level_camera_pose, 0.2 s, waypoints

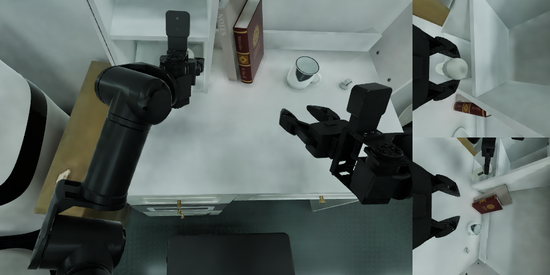R 254 490 296, -13 57 81, 99 -1 17, 61. L -31 539 483, 3 59 80, 100 0 -3, 60. Camera 719, 6 91 40, 100 -6 0
R563623324487557581599499517061 L492635371503559580600500497060

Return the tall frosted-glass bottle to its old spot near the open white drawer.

R563623324487557581599499517062 L495635368504559581600500495047
